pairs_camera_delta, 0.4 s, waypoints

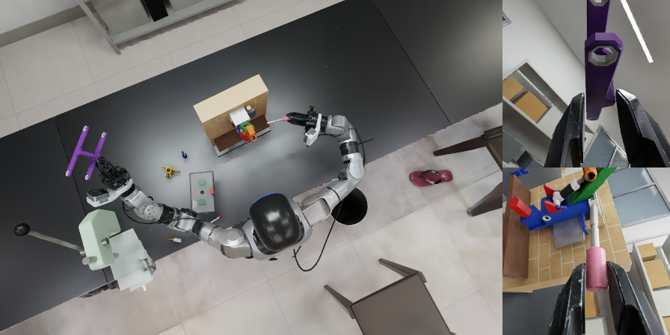R 129 -173 1011, -98 -18 10, 0 -50 -86, 16. L -393 -23 744, -29 -66 -69, 78 25 -57, 23. Camera 1189, -1 -22 -98

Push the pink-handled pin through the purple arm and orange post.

R: position x=-33 y=-4 z=-10 rotation rx=+3.9 ry=+3.5 rz=-10.6 grip=-16 | L: position x=+37 y=-17 z=+82 rotation rx=-20.6 ry=-18.4 rz=-3.3 grip=-12
